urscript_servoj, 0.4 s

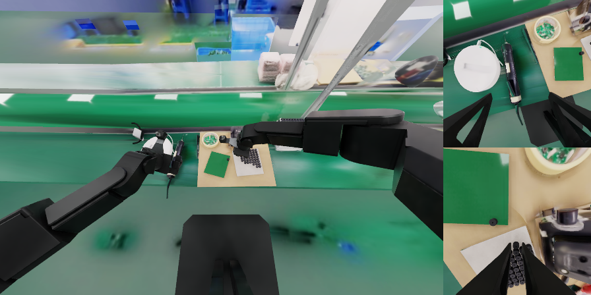R joints -55 19 100 -67 -53 14 49, 532 -52 31, 7 14 -99, 97 -23 4, 18. L joints 6 -46 -42 113 41 30 -53, 454 239 126, 47 -13 -87, -27 -96 0, 99. Torso joints 20. Base. Camera 216 27 632, 50 0 -87, 0 -100 0
servoj([-0.9575, 0.3231, 1.7465, -1.1773, -0.9239, 0.2429, 0.8580]) # right
rq_move(209) # right
servoj([0.1016, -0.8044, -0.7381, 1.9728, 0.7094, 0.5232, -0.9333]) # left
rq_move(2) # left
set_torso([0.020])
set_base([0.000, 0.000, 0.0000])

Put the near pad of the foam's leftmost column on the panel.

servoj([-0.9474, 0.3070, 1.7513, -1.1450, -0.9209, 0.2489, 0.8400]) # right
rq_move(205) # right
rq_move(0) # left
set_base([0.000, 0.000, 0.0002])
